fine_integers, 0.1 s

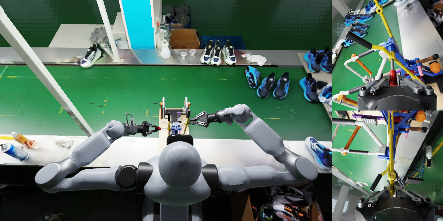R 339 -69 381, 6 88 -48, -99 -2 -15, 10. L 350 109 269, 32 -76 -57, -88 -1 -48, 16. Camera -192 33 1330, 54 2 -84, 3 -100 -1
33913,-6937,38055,-16155,14558,7986,969,35036,10901,26869,16150,-20153,12947,1634

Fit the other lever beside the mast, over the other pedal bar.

34077,-6348,37207,-16295,14454,8064,0,35047,10926,26862,16143,-20146,12950,0
